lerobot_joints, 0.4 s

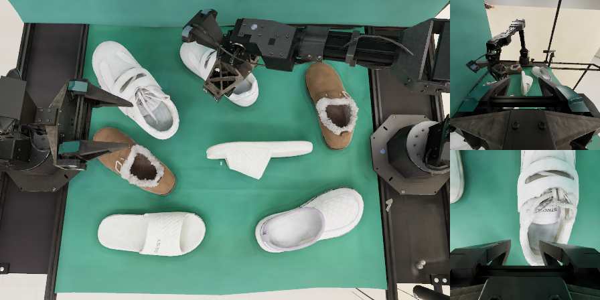R joints -18 26 -7 -1 66 22, 155 -1 105, 5 9 -100, 77 -64 -2, 38. L joints 0 -56 73 -3 -13 0, 0 186 275, -1 -100 -6, -100 1 4, 69. Camera -149 10 767, 21 0 -98, 1 -100 0
{"right_j1.pos": -18.3, "right_j2.pos": 25.7, "right_j3.pos": -7.4, "right_j4.pos": -0.8, "right_j5.pos": 66.2, "right_j6.pos": 21.8, "right_grip.pos": 56, "left_j1.pos": -0.1, "left_j2.pos": -56.5, "left_j3.pos": 73.1, "left_j4.pos": -2.5, "left_j5.pos": -13.2, "left_j6.pos": -0.1, "left_grip.pos": 100}

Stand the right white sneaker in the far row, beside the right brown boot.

{"right_j1.pos": -18.3, "right_j2.pos": 29.2, "right_j3.pos": -4.8, "right_j4.pos": -0.5, "right_j5.pos": 60.7, "right_j6.pos": 22.1, "right_grip.pos": 55, "left_j1.pos": -0.1, "left_j2.pos": -56.5, "left_j3.pos": 73.1, "left_j4.pos": -2.5, "left_j5.pos": -13.2, "left_j6.pos": -0.1, "left_grip.pos": 100}
